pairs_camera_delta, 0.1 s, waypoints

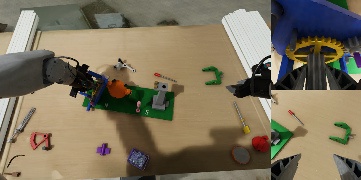R 360 -19 597, -22 -10 97, 92 -35 17, 50. L -207 -22 755, 31 19 93, -36 93 -7, 28. Camera 757, 0 -46 -89

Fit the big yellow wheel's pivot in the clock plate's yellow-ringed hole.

R: position x=+0 y=+0 z=+0 rotation rx=+0.0 ry=-0.1 rz=-0.6 grip=+1 | L: position x=+5 y=+3 z=+2 rotation rx=+0.4 ry=-0.8 rz=-0.3 grip=-28
